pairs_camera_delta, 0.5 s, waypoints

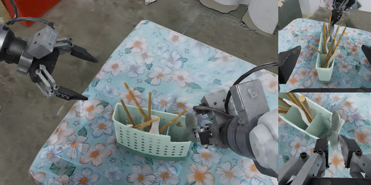R 131 82 776, -27 6 96, 93 -25 27, 20. L -96 -26 713, 90 35 27, -15 82 -55, 95. Camera 868, 0 -56 -83

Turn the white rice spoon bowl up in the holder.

R: position x=-15 y=-33 z=-97 rotation rx=+6.5 ry=-0.2 rz=-0.6 grip=+45 | L: rotation rx=+0.0 ry=+0.0 rz=-0.1 grip=+1
